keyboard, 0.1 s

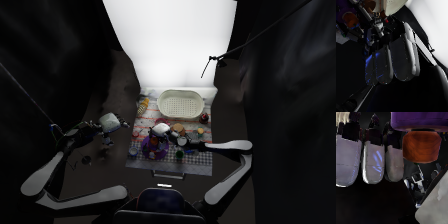R -68 1103 449, -66 66 -37, 49 0 -87, 71, tips 33 119 73, 35 23 80, 22 74 7, 37 72 -7, 50 71 -23. L -250 958 442, 42 90 -15, 65 -18 74, 94, tips 19 -131 79, 18 -11 83, 19 -76 9, 34 -74 0, 49 -77 -18. Camera 1162, 1 86 52, 100 -1 0

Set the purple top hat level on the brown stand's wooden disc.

R> d1 r5 w1 x44
